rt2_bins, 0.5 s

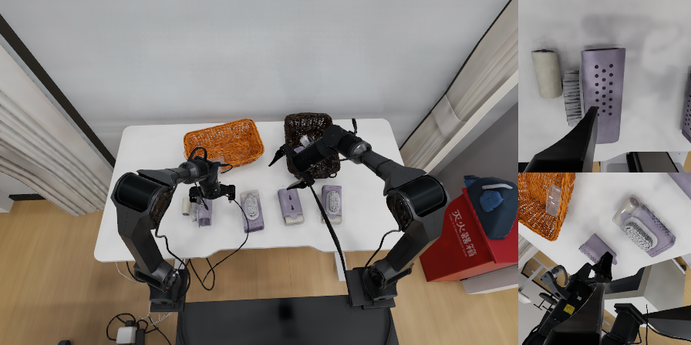R 289 -37 239, -4 61 -79, -69 -59 -42, 85. L 270 185 102, 3 -2 -100, 5 -100 2, 99. Camera -148 47 1014, 50 -2 -87, -1 -100 1

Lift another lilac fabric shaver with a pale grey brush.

0 128 128 128 128 128 128 37 147 76 131 122 141 134 0
